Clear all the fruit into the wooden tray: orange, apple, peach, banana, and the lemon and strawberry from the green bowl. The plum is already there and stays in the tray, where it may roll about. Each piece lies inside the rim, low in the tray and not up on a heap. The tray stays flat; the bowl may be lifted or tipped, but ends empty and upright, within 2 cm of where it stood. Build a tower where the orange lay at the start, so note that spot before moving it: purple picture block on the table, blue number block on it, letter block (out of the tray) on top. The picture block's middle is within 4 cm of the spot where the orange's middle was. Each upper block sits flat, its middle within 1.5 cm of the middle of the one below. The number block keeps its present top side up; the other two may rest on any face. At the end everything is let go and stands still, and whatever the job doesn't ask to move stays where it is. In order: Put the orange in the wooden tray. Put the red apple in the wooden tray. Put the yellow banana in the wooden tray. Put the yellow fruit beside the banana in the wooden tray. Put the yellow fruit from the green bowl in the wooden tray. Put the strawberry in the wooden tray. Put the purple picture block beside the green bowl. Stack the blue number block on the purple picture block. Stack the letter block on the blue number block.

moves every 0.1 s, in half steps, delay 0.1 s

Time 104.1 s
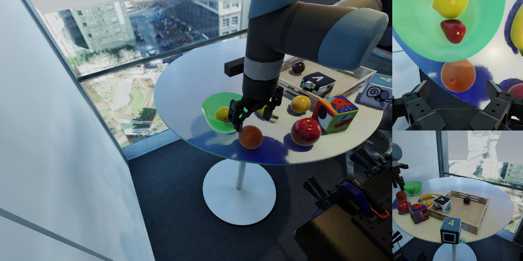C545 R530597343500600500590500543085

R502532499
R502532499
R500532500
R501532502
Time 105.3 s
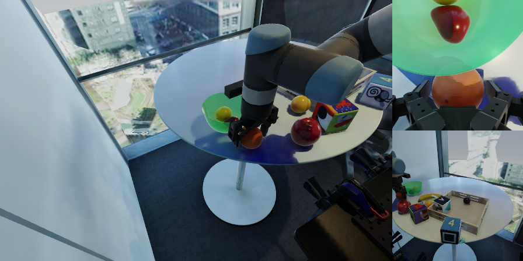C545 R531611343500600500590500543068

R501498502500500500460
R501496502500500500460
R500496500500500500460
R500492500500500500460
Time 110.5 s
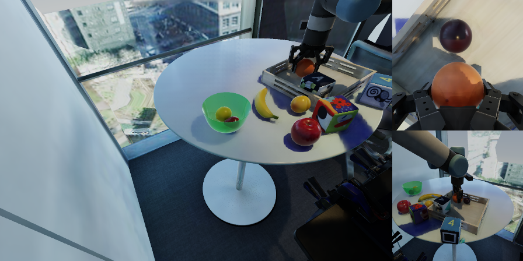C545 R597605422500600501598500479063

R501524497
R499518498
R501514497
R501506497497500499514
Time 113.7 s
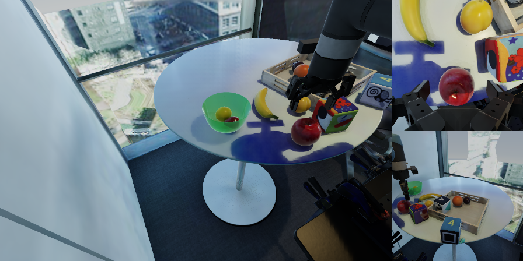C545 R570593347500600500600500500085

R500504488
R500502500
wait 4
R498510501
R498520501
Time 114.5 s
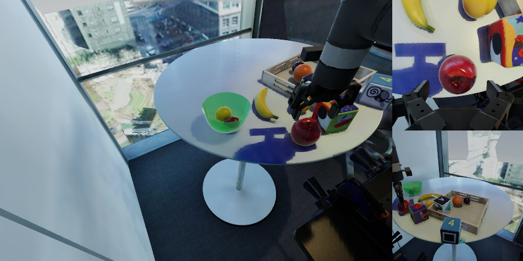C545 R570594345499600500600501500085

R498530501
R500530500
R499530498
R499528498
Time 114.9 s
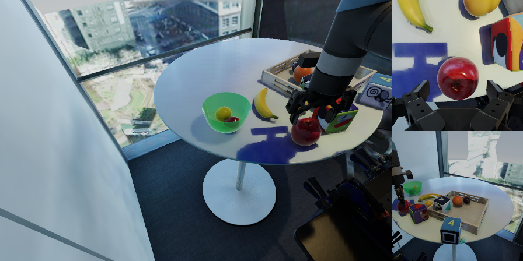C545 R570599345499600500600501500085

R500530500
R500530500
R500530500
R500530500
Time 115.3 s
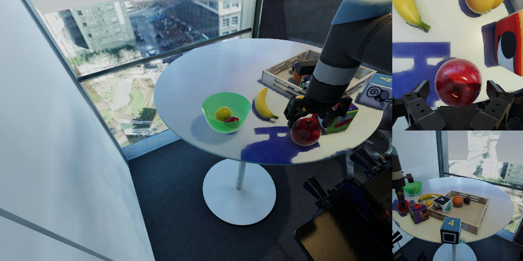C545 R570604345499600500600501500085

R500530500
R500530500
R500526500
R499520498
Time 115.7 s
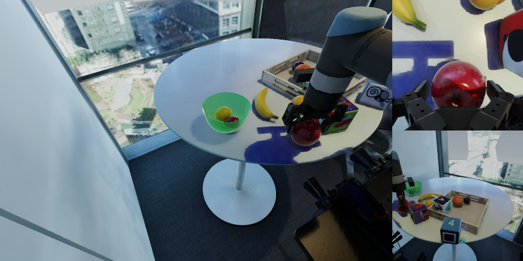C545 R570609346499600500600501500085

R501510497499500498460
R502502499499500498460
R500498500500500500460
R500496500500500500460
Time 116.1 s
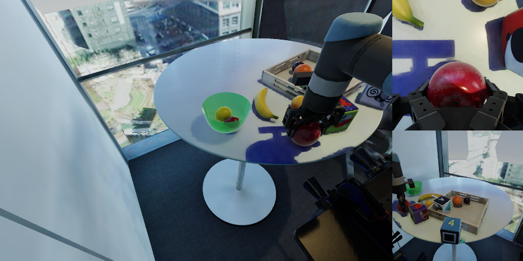C545 R570610345500600500600500500073

R500494500500500500460
R500492500500500500460
R499484503500500500460
R499476503
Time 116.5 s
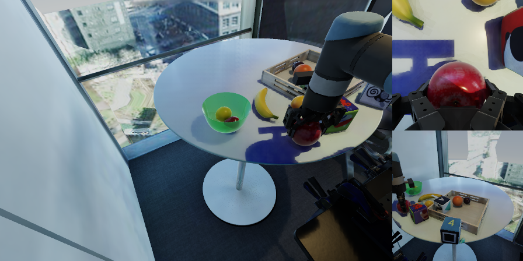C545 R570610345500600499600500500072

R499456503
R499442503
R498422513503508501490
R500414523503518501490
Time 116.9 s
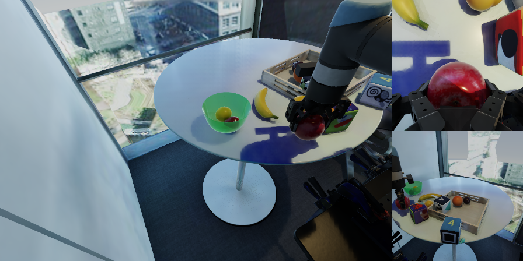C545 R570601345500600499600500499072

R503414545502526499490
R508424560500524500490
R504454546500516500490
R502480522501506502490
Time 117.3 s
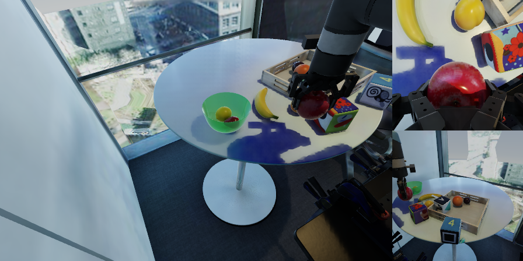C545 R571587354500600500599500485072

hold
hold
hold
hold
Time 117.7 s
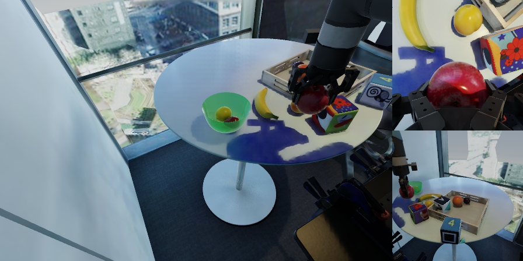C545 R571587354500600500599500484072

R501498509500504500490
R500496528500512500490
R498494555500526500490
R497494585500538500490
R498498610500550500490
R502502629500558500490
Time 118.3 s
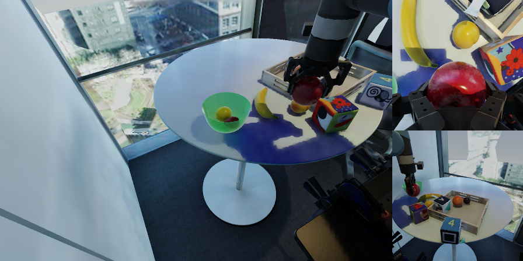C545 R570586368500600500593500464072

R506508640500564500490
R511514649499568498490
R517522650499568498490
R522528647500568500490
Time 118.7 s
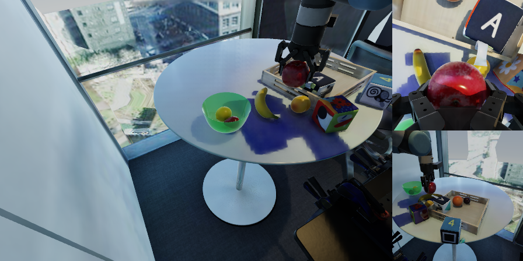C545 R572588394500600500571500429072

R525534636500564500490
R525536622500558500490
R525534601500548500490
R521528576500536500490
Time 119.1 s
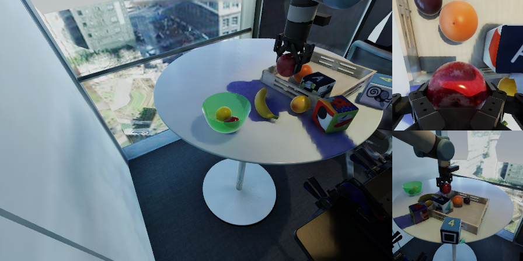C545 R576594416500600500540500408072

R514518547500522500490
R506510522500510500490
R503504505
hold
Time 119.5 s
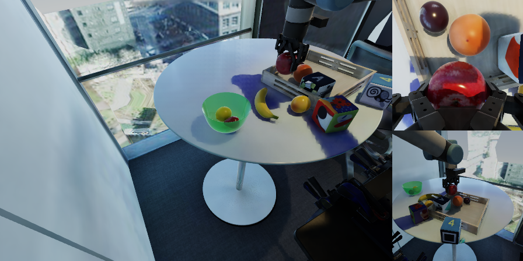C545 R578596422500600500531500405072

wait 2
R501514502
R501524502
R500534500
R501534497
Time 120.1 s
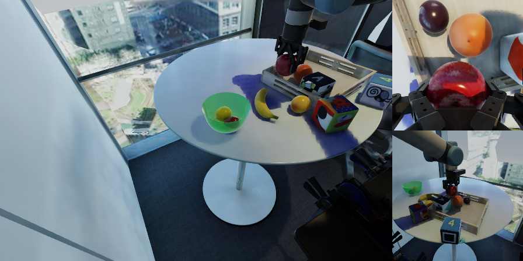C545 R578599422500600500531500405072

R501534497
R500534500
R500530500
R500526500
